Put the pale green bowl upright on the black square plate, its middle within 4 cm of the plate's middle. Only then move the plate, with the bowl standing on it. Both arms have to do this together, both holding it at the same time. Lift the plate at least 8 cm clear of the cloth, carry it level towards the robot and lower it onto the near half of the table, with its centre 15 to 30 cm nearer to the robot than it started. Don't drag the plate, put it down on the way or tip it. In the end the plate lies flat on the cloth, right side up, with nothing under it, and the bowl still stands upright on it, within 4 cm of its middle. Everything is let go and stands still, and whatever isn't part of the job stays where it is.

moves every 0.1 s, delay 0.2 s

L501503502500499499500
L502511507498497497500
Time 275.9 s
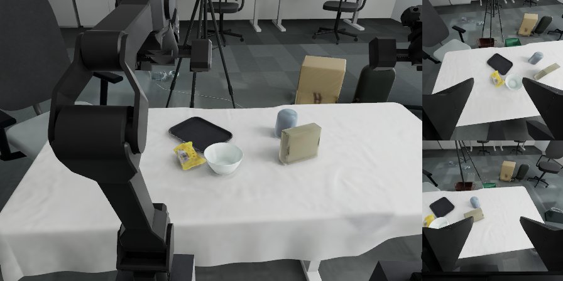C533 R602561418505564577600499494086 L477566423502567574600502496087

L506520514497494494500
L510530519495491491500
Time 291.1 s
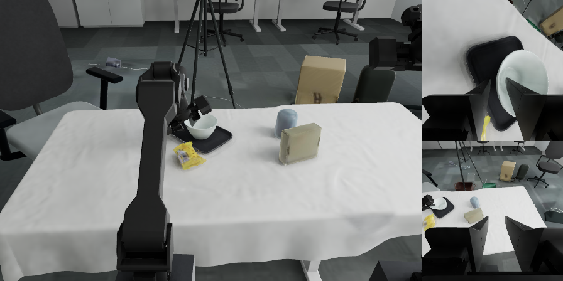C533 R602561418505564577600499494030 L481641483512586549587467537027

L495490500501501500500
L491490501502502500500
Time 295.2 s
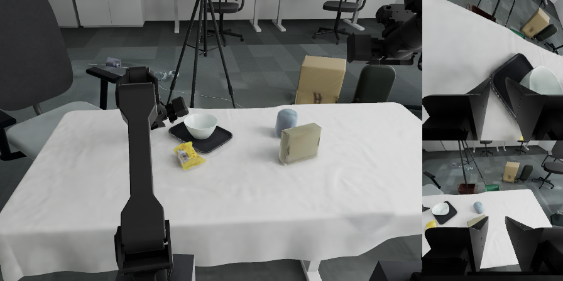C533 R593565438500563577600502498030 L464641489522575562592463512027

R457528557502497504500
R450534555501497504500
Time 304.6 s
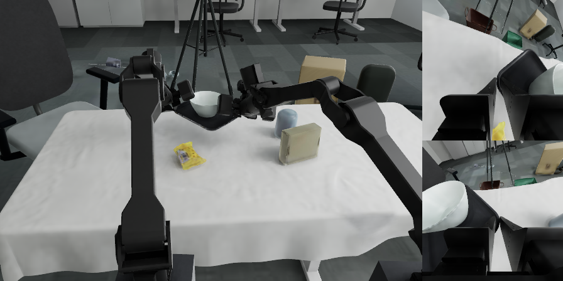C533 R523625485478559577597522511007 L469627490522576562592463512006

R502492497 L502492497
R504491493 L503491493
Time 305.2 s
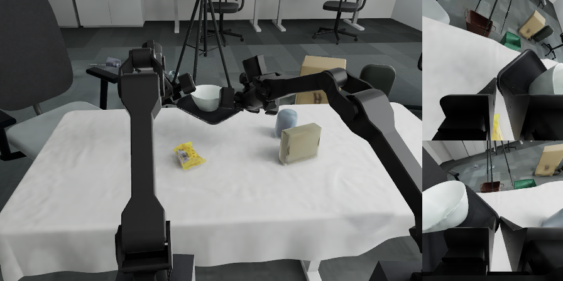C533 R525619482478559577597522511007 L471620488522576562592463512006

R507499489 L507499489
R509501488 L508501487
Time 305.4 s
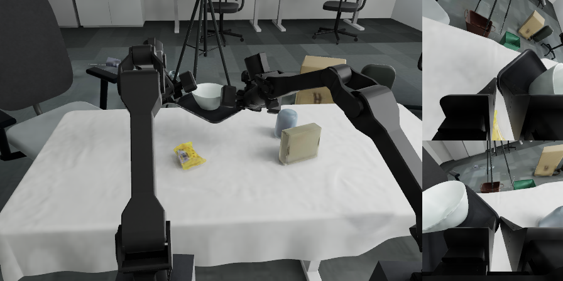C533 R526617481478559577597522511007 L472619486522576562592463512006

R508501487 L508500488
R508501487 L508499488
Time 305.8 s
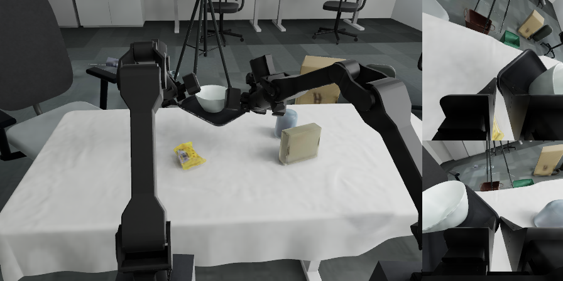C533 R529617476478559577597522511007 L475618481522576562592464512006

R507501489 L507501489
R509501487 L508501487
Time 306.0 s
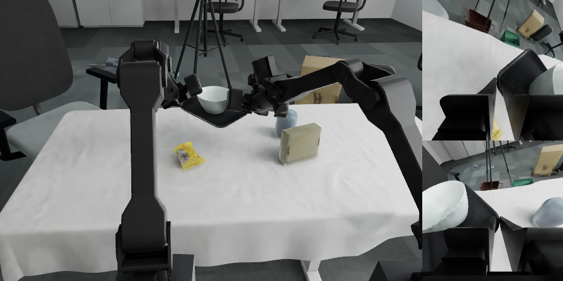C533 R530617474478559577597522511007 L476618480522576562592464512006

R508502487 L508502487
R508501487 L508501487
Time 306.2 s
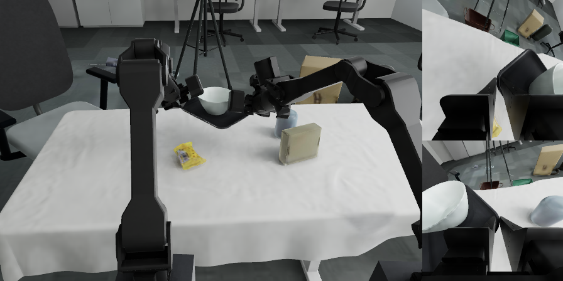C533 R531617472478559577597522512007 L477618477522576562592464512006

R505501491 L505501492
R505501492 L505501492
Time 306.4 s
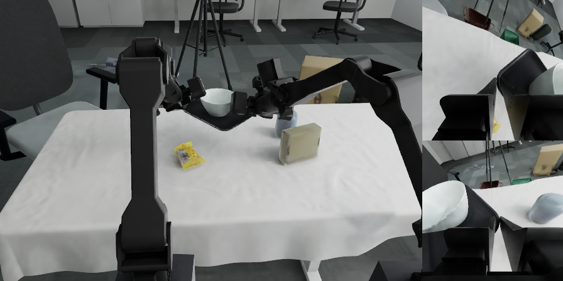C533 R533617469478559577597522511007 L479618475522576562592464512006

R507501489 L507499490
R508501487 L507501487
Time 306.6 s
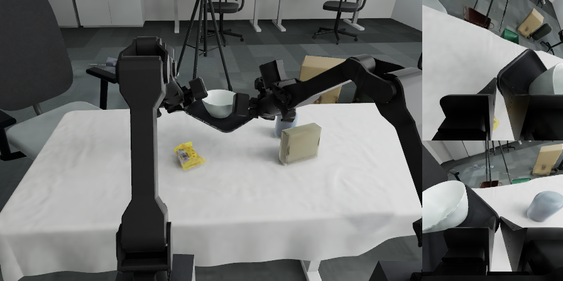C533 R534617467478559577597522511007 L480619473522576562592464512006

R509501488 L508501487
R508501487 L508501487
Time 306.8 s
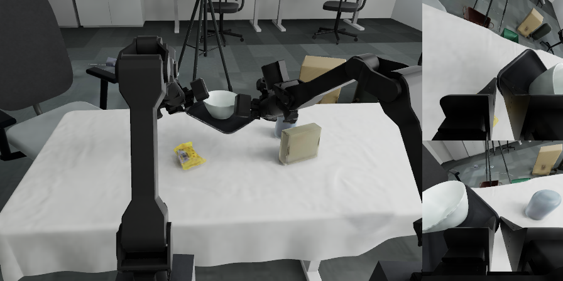C533 R535617465478559577597522512007 L481618471522576562592464512006

R505501492 L505500492
R505501491 L505500492500500499495
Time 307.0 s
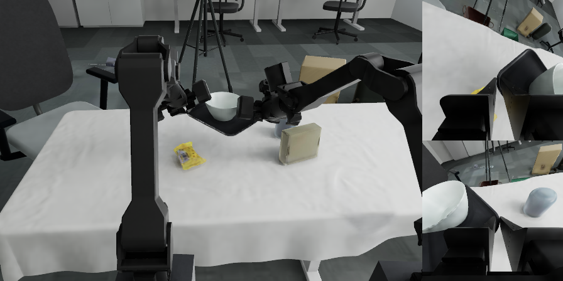C533 R537617463478559577597522511007 L482619468521575562592464512006

R507500489 L506501490
R509501487 L508501487
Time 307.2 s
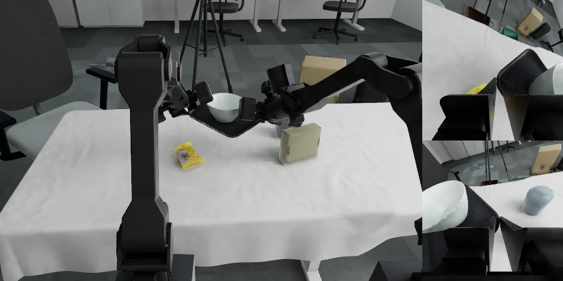C533 R538617461478559578597522512007 L483619467521575562592464512006

R508502487 L508501487
R507501487 L508500488
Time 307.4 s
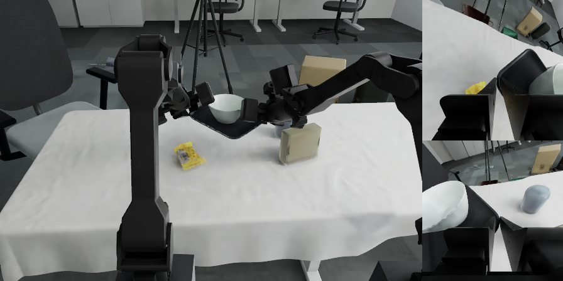C533 R539617459477559578597522512007 L485619464522575562592463512006

R506501492 L505501492
R506501492 L505500492
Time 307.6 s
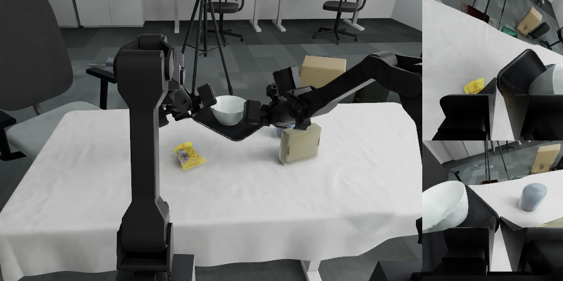C533 R541617456477559578597522512007 L486619462522575562592463512006

R507500490 L507501489
R508501487 L507500488
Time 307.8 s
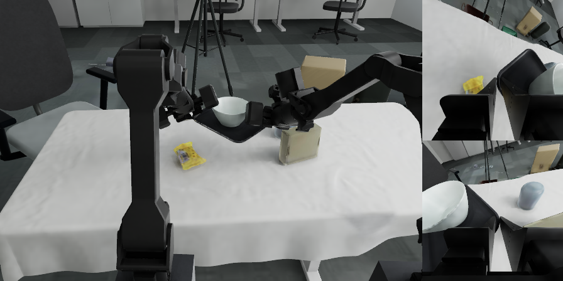C533 R542617454477559578597522512007 L488619460522575562592463512006

R508501487 L507501487
R508502487499500499494 L508501487
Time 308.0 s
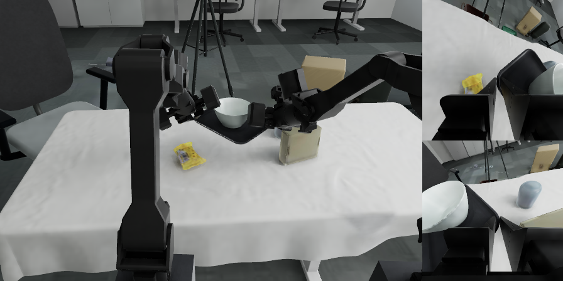C533 R543617452477559578597522512007 L489619457522575562592463512006

R506501491 L506501491
R505501491 L506500492
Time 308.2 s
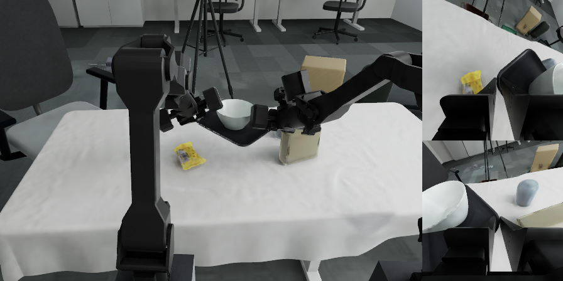C533 R544617450477559578597522512007 L490619455522575562592463512006

R506500489 L507500489
R509502487 L508501487
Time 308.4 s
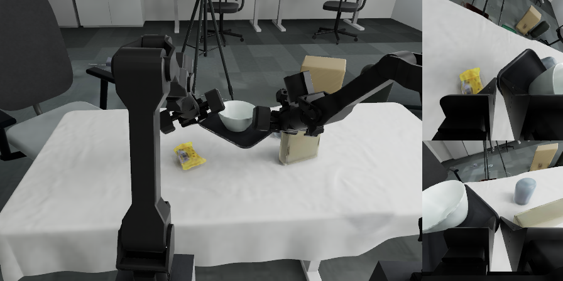C533 R546617448478560577597521512007 L492619453522575562592463512006

R508502486 L508501487
R508500488 L508500488
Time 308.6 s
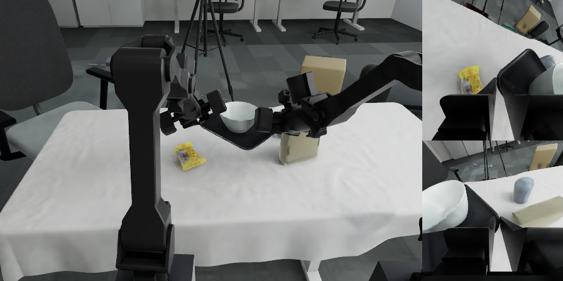C533 R547617446478560577597521511007 L493619451522575562592464512006

R505500492 L505501492
R505501491 L505500492500499499495
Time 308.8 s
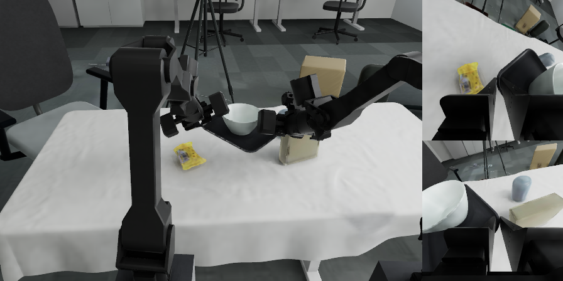C533 R549617443478560577597521511007 L494619449522575562592464512006

R506501489 L506501489
R507502487 L508501487
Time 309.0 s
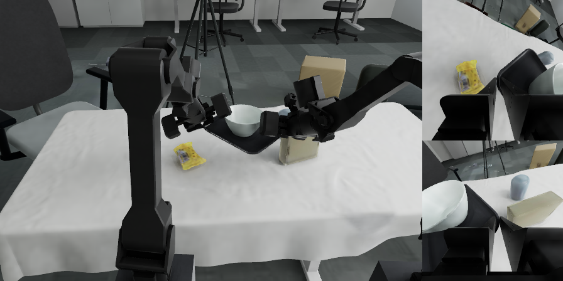C533 R550617442478559577597521511007 L496619447522575562592464512006

R508501487 L508502487
R509501487 L508501487
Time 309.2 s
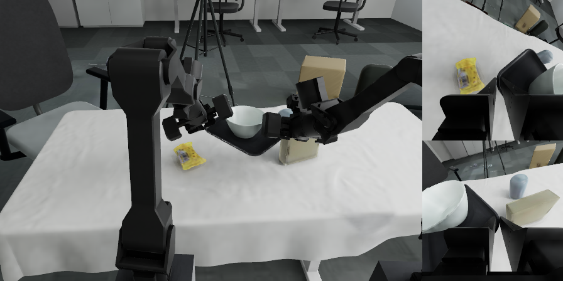C533 R551617439478559577597521512007 L497619445522575562592463512006

R506501491 L506500492
R505504492 L504504493
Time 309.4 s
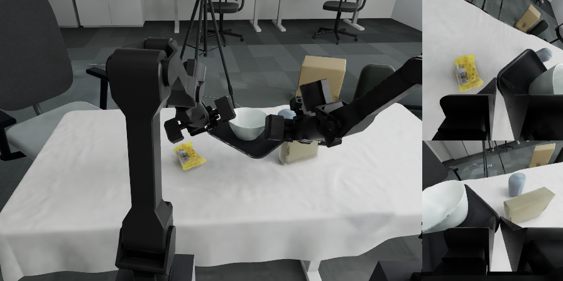C533 R552617437478559577597521512007 L498619442522575562592463512006

R505506490 L505506491
R507508488 L506508489
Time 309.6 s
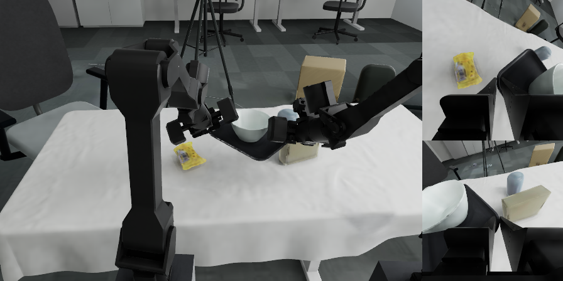C533 R554617435478559577597521512007 L500619441522575563592463512006

R506507489 L507508489
R507508489 L507507489
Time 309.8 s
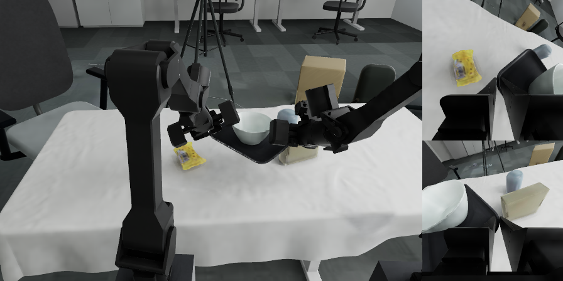C533 R555619433478559577597521511007 L501620439522575562592463512006

R505511491 L505510492
R504514494 L503513495
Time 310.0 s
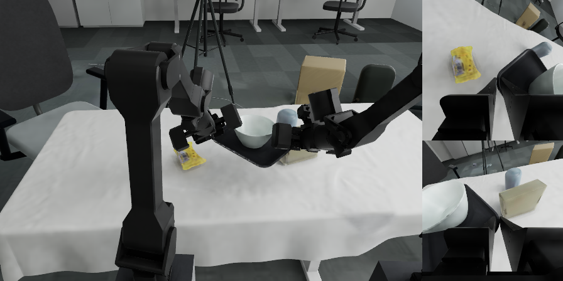C533 R556620431478559577597521511007 L502622437521575563592463512006

R503515496 L502515497
R502516496 L502515497
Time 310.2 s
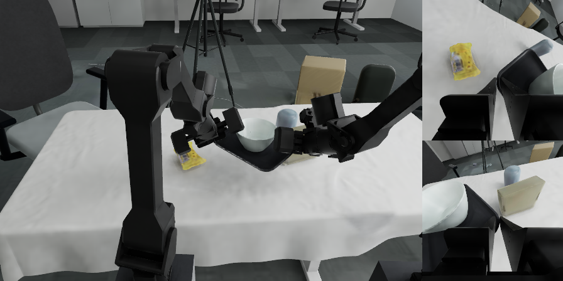C533 R557622429478559577597521512007 L503624435521575563592464512006

R502516496 L502515497
R502515498 L502514499
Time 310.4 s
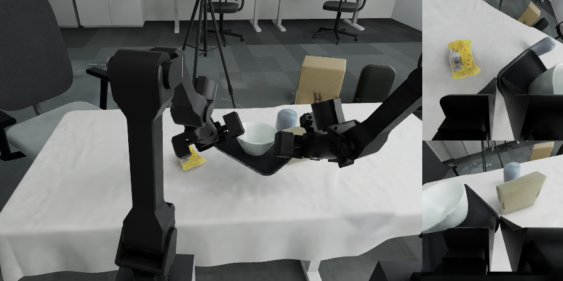C533 R557625429478559578597521512007 L503626435521575563592463512006

R500515499 L500515500
R500515499 L500515500
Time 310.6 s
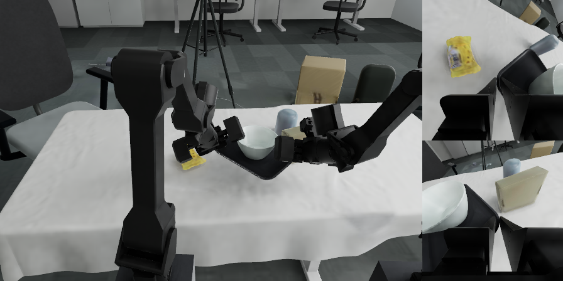C533 R558628428478559578597521511007 L504630434521575563592464512006

R500516499 L500515500
R499515500 L501515500
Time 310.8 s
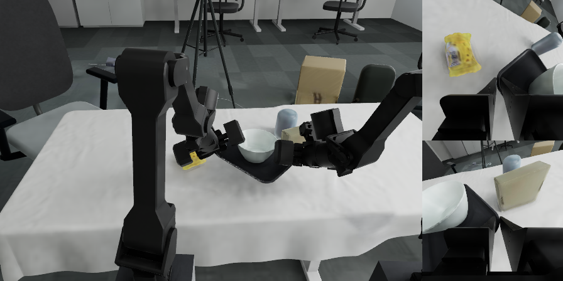C533 R558631428478559578597521511007 L504633434521575563592463512006

R500510499 L500510500
R500511499 L499510500
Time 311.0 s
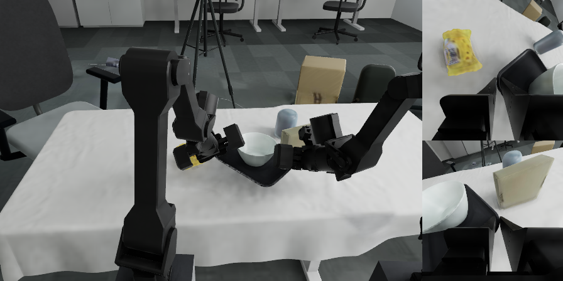C533 R558634428478559578597521512007 L504635434521575563592464512006

R500513500 L501513500
R499515499 L500516500
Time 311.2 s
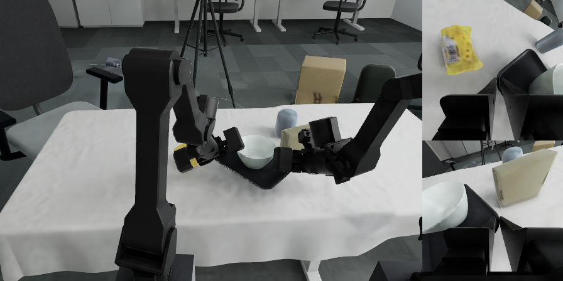C533 R558636428478559578597521512007 L504637434521575563592464512006

R499515500 L500516500
R500516500 L500515500
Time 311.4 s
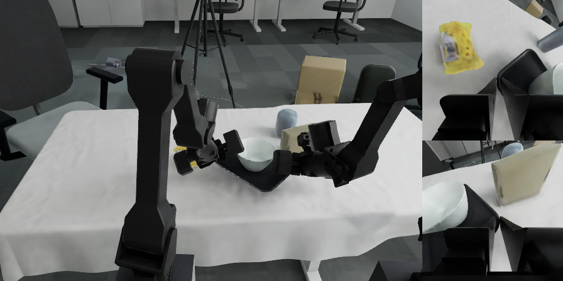C533 R558638428478559578597521511007 L504640434521575563592464512006

R499510499 L499510499
R500509500 L500509500
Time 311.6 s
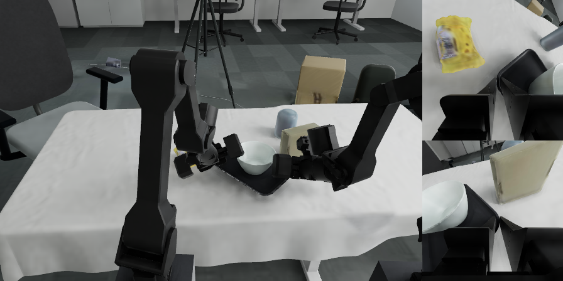C533 R558642428478559578597521511007 L504644434521575563592464512006

R500511500 L501513501
R500513499 L500513501
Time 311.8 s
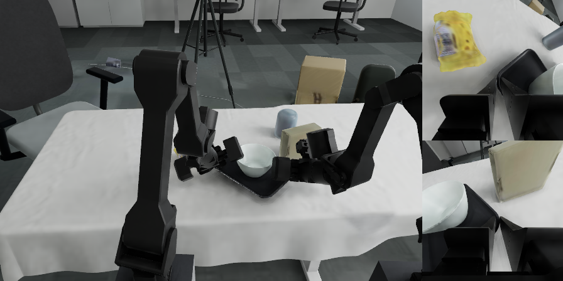C533 R558643428478559578597521512007 L504645434521575563592464512006

R499511499 L500509501
R500509500 L500508500
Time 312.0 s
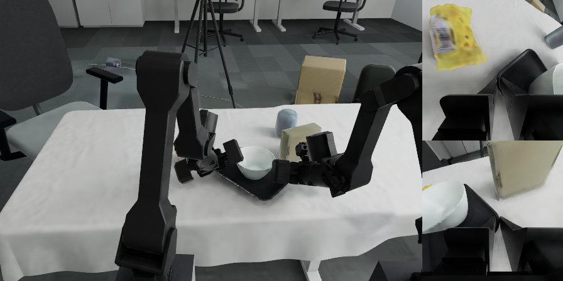C533 R558646428478559577597521511007 L504647434521575563592464512006

R500504501500500500520 L500505500500500499521
R500502499500500500520 L499502499499500499521
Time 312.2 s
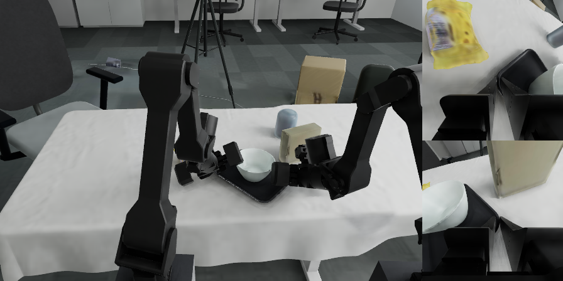C533 R558647428478559578597521511007 L504649434521575563592464512006

R500501498499500500518 L499500499499500500518
L500499500
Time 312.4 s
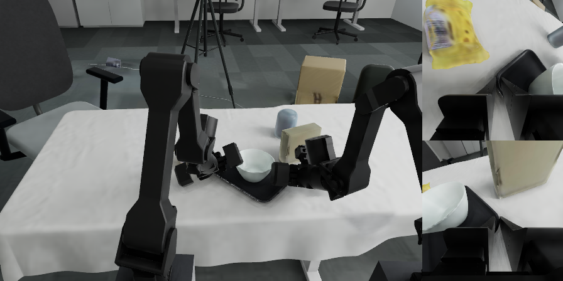C533 R558648428478559578597521511028 L504649434522575563592463512027

R501494498 L500494498
R501488496 L499488497
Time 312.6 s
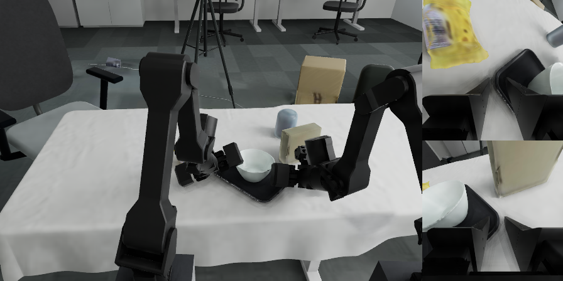C533 R558648428478559578597521512027 L504649434522575562592463512027

R501486495 L498486495
R502490496 L499490496
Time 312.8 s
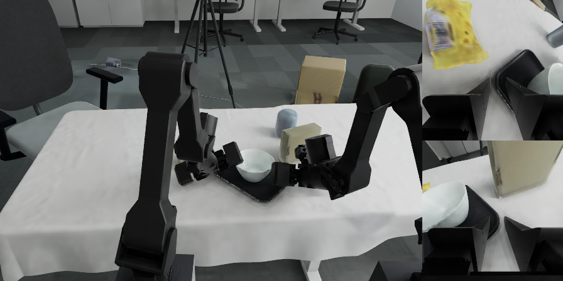C533 R558646428478559578597521512027 L504648434522575562592463512026

R501489496500500500510 L499489497500500500511
R501488496500500500510 L499488497500500500511
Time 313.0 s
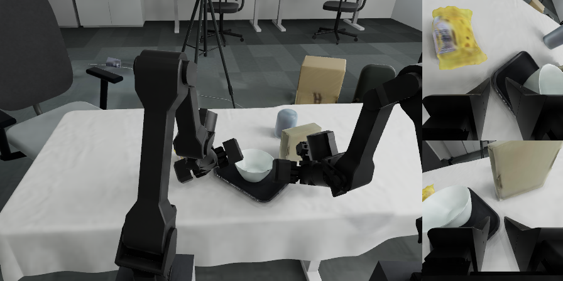C533 R558644427478559578597521512027 L504645433522575562592463512026

R501487495500500500505 L499486496
R501486495 L498487496
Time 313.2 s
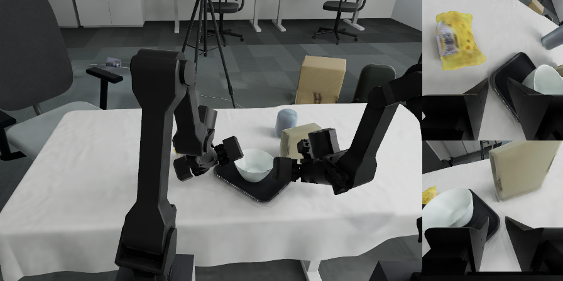C533 R558640427478559578597521512038 L503642433522575563592463512039

R501488496 L498488496
R501489496499500500510 L499488497500500499509
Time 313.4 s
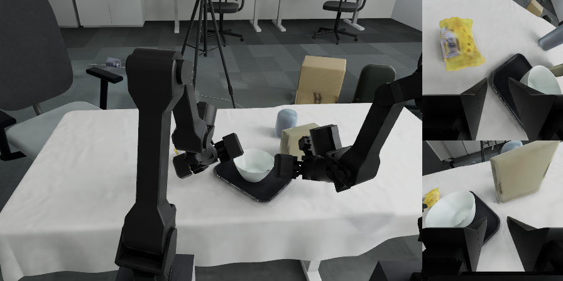C533 R558638426478559578597521512036 L503640432522575563592463512036

R502487496499500500510 L500487496500500499509
R502486496500500500505 L499487496
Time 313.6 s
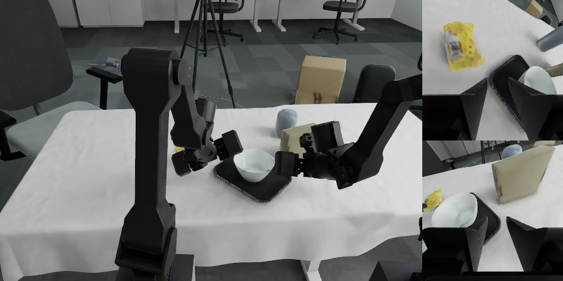C533 R559636425478559578597521512037 L503637432521575563592463512039

R502490496 L498489497
R501495498 L500495499
